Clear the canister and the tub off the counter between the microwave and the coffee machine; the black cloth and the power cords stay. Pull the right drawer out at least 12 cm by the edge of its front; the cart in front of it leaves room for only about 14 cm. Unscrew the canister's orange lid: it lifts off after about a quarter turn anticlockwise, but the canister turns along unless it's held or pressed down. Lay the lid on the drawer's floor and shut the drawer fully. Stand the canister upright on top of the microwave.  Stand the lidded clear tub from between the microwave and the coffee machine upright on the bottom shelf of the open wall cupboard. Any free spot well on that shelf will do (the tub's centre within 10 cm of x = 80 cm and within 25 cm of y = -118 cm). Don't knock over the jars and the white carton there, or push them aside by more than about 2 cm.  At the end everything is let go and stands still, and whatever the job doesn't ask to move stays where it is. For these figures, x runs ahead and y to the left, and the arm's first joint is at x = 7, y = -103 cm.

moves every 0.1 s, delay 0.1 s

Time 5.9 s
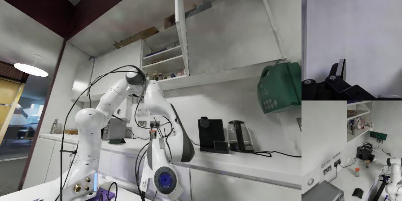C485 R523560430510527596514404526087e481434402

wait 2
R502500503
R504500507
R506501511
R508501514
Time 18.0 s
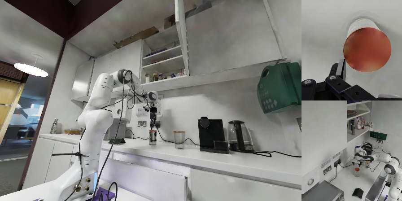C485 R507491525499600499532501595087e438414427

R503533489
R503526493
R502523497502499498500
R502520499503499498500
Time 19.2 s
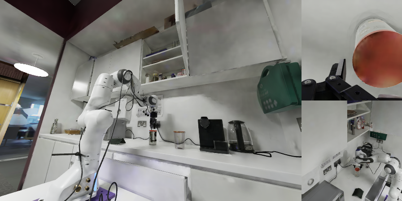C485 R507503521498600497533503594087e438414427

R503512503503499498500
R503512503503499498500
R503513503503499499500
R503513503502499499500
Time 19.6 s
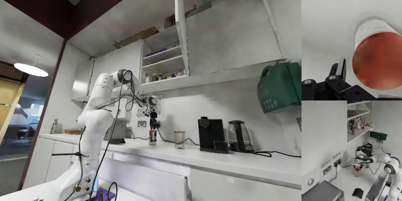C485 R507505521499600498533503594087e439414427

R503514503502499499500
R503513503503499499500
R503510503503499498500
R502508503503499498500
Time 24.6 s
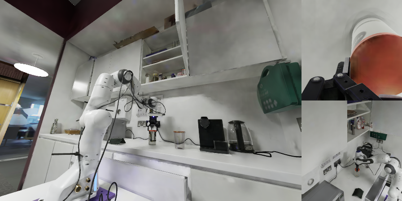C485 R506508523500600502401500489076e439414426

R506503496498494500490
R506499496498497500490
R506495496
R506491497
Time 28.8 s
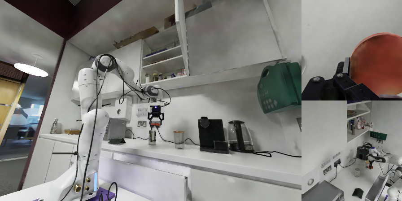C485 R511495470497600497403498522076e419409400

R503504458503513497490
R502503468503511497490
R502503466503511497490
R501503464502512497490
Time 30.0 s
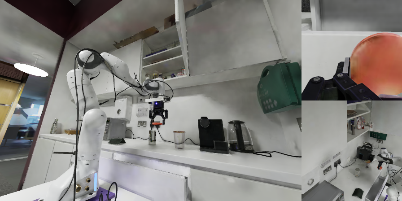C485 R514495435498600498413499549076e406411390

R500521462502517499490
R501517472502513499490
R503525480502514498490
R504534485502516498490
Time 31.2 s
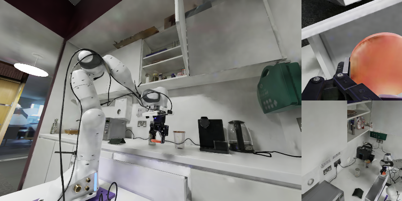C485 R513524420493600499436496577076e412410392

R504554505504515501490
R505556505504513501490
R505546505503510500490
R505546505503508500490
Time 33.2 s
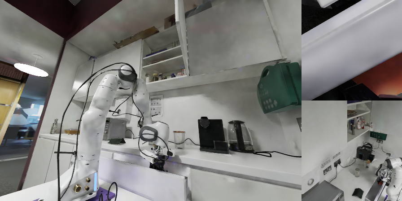C485 R512579422490599505446491584076e457418416

R509520494499503498490
R508514495499502498490
R508508495500502497514
R508504495500503497511
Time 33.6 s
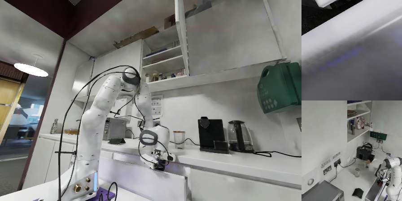C485 R512584422489599504446491584076e462421418

R508503495500503497511
R507503494499503497505
R505503495499502497500
R503503496
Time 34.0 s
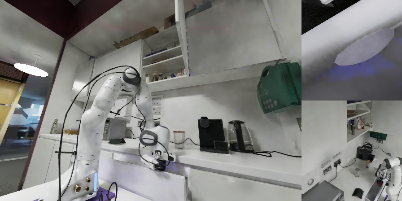C485 R513584421491600504447492585087e463421418

R501502498
hold
hold
hold
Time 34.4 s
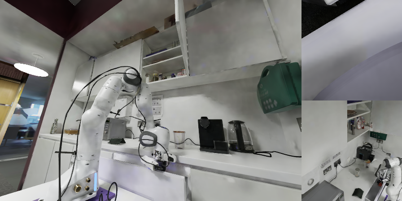C485 R514585421492600504448493585087e463422418

hold
R500490501
R500481501
R499470501
R497462501
R493455502
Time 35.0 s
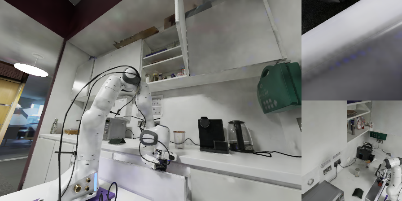C485 R517581420494600503447494584087e460420417

R489452502501502503500
R486443502501502503500
R485435501501502503500
R484429501
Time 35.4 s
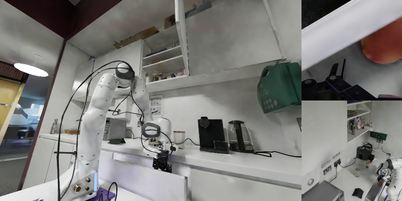C485 R518568421494600504446493584087e448414411

R483426500
R483435499
R483445497
R484465494
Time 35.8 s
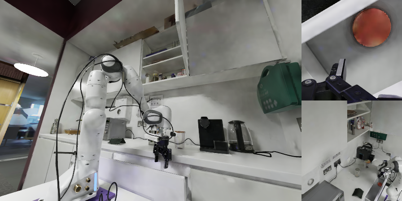C485 R517549423493600506446491584087e434410402

R485481492497502502500
R486492490497502502500
R487498490496502502500
R488499490497502502500
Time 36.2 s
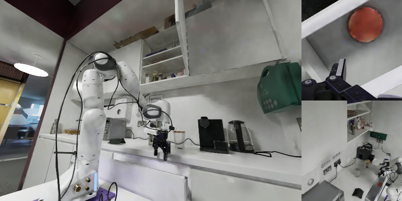C485 R516544423494600507446491584087e428409398

R490498490497502502500
R491497492498502502500
R494496495
R497497498
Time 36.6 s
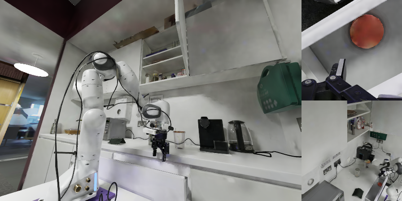C485 R514544421492600504448492585087e427409398

hold
hold
hold
hold
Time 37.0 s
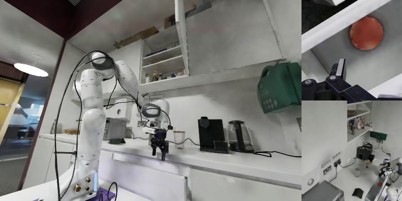C485 R514544421492600505448492585087e425409397

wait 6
R499501490499495499500
R496501479499491498500
R493501466499485497500
R490499457500482496500
R490497460501482495500
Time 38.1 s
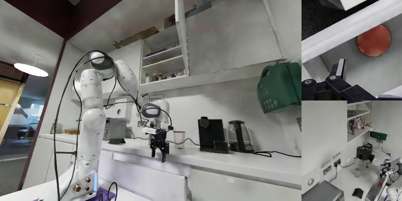C485 R512545413492600501440495580087e424409395

R490496460502481494500
R489497460502479493500
R491499465502481493500
R494513474504481492500
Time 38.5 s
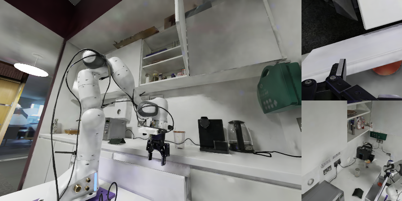C485 R509545399494600499427496568087e419410391

R496527483505480491500
R498532489505482492500
R501536496505485493500
R505537503505487494500
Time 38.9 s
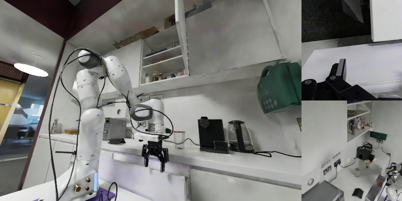C485 R507552394500600503417498555087e420410390

R511529512505490495500
R514521516505493495500
R517512517504496495500
R519506517504498495500
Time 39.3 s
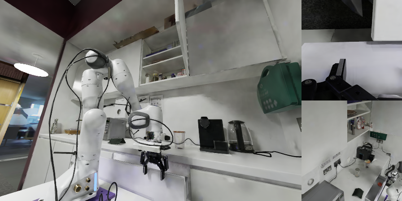C485 R508559399502600509413497549087e428410391

R522502521505499494500
R525500524506499493500
R530498533507499492500
R534498539507499492500
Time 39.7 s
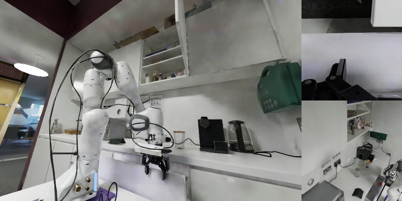C485 R511560405505599516412496548087e433410394

R535497542507499492500
R536497543507499491500
R536497542507500491500
R535497540506500491500
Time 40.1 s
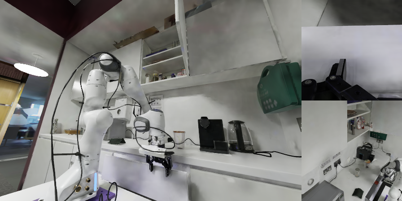C485 R518560418510596526413496548087e438411400

R532497532504499493500
R528498526502499495500
R525498522501499496500
R522498520500499497500
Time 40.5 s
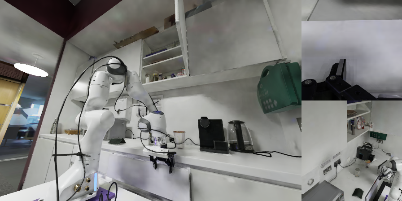C485 R523560426514594530412498548087e442412409

R521498521
R520498522
R518498518
R515498514
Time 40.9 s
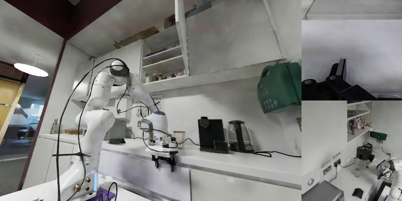C485 R526560430514594530412499547087e443412413

R513498511
R511498509
R505495501
R500493492
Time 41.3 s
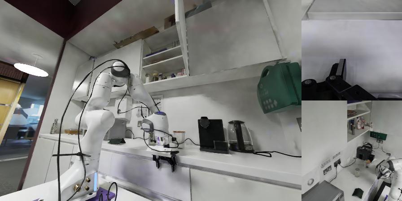C485 R527560430515595529412499548087e444413413

R492482480502500498500
R484471469502501497500
R482452476505502496500
R482436490510503494500
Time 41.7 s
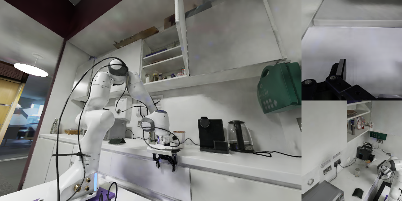C485 R525557423512596526412499547087e438411404

R486424505512504491500
R488420512512504491500
R488431512510503493500
R488444509507502494500
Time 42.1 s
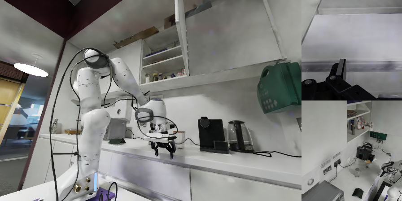C485 R524537424519592534413499550087e420411385

R489466504504501496500
R490483501502501498500
R491495498
R493500497
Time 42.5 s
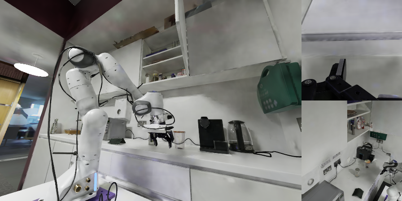C485 R522528426522590538414499550087e409413380

R494501497
R495500496
R496500497
R497499498
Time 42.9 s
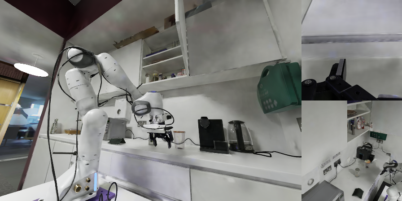C485 R521528425521590537414499551087e408413380

R498499499
R499499500
hold
hold
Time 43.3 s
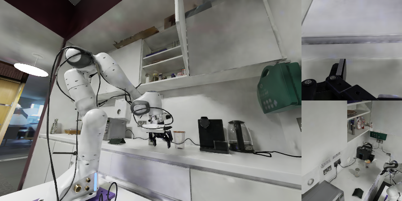C485 R521528425522590538414500551087e407414379

hold
R502499503e502499501
R506494512499501499500e504498503
R511487527499502498500e507497506
R516479545498503496500e511495509
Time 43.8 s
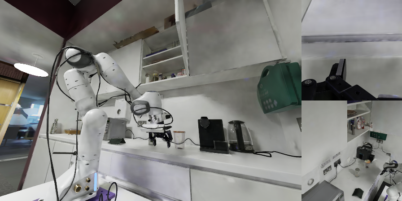C485 R521527427522590537414500551087e407413380

R520471565499503494500e516494512
R519465585500504492500e520493515
R514461601503504492500e522492519
R504460613505503492500e524491523
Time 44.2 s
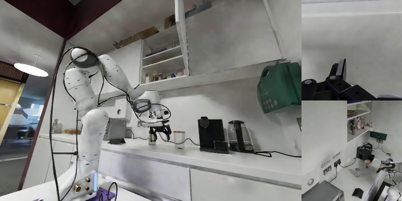C485 R523516449529588536416505554087e408413382

R492461621507502493500e524491526
R480463624509501494500e523491528
R469466621511500496500e520492528
R461470612512500497500e518493526
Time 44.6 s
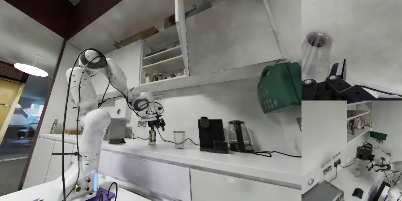C485 R516503484535583543417506556087e411411387

R459475597512499499500e516495524
R463481578510499500500e514496521
R475488555507499501500e512496517
R489494534505500500500e511497514
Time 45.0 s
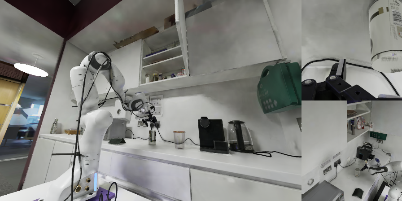C485 R502496508535578552416501555087e412410391

R499499520
R504501514
R504502512
R503502512
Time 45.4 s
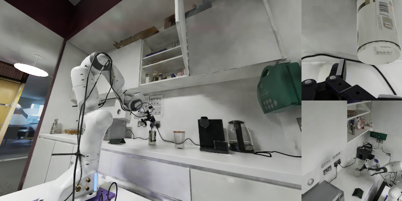C485 R501495510536577553417501556087e413410392

R503502512
R502502511
R502502508
R502501504
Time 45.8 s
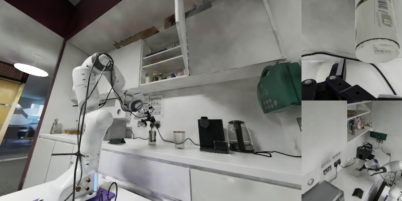C485 R501496513536577553417501555087e414410393

hold
hold
R499499498
R499499498
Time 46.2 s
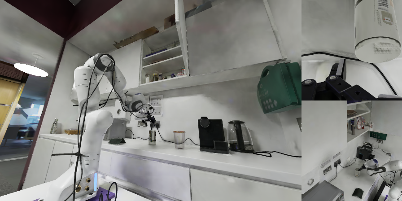C485 R502496513536577554417500555087e415410394

R498499498
R499499498
R499499498
R499499498
R499499498
R499499498
R499499498
R499500498
R498501498
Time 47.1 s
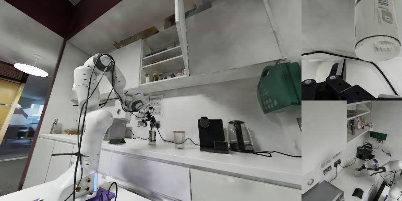C485 R502495513536576554417500555087e415410394

R498502498
R498502498
R499502498
hold
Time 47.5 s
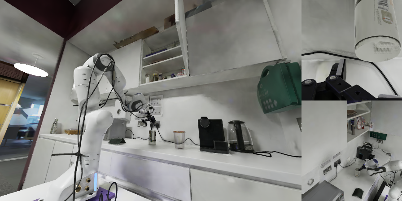C485 R502496513536576554417500555087e415410394

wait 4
R502508507
R505517514
R509525520
R514532526
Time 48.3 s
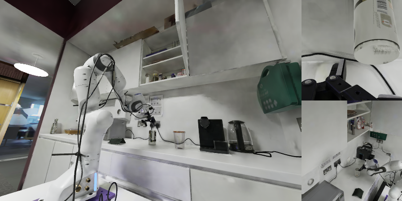C485 R501498514535577553416500555087e417409396

R518534529
R521533531
R520527529
R519522527
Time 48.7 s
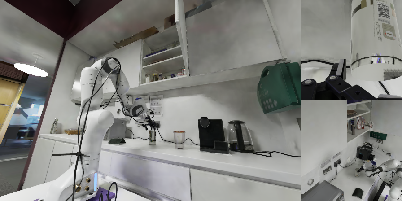C485 R504507519535577553416500555087e423409404

R517518524
R516516522
R513511518
R511507514
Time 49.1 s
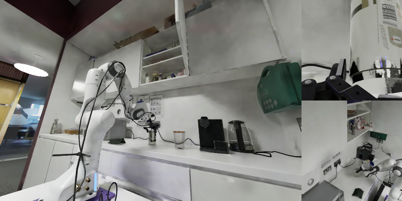C485 R507512523534577553416500554087e428409411

R509504511
R508502509
R507501508501501500460
R507501508501501500460
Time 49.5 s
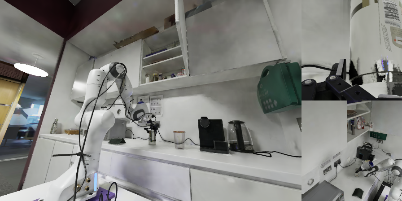C485 R507512524535577553416500554084e429410413

R506502507500501500460
R504502506500501499460
R502502503500500500460
R501502501500500500460
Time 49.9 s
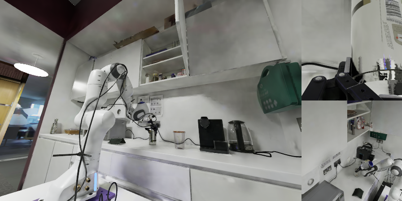C485 R509512526535577554416500555073e430410414

R500503499
R499502498
R499502498
R499502498
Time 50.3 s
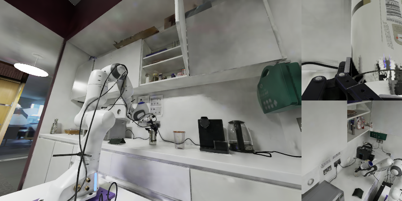C485 R509512526535576554417500555073e430410415

R498491498
R498480498
R494460500
R490441501
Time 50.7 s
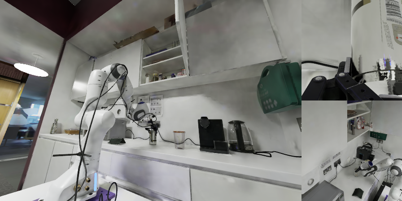C485 R509511527535577554416501554073e429410413

R483425503
R477418502
R473417502
R472420501499503500490
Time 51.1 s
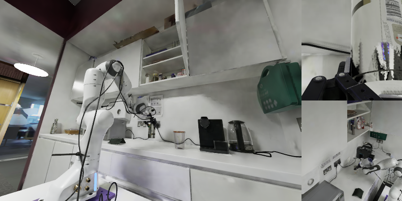C485 R503492531533576555415499553073e423409406

R474424500499503500490
R477427499498504499490
R482437497498504499490
R487446496498504499490
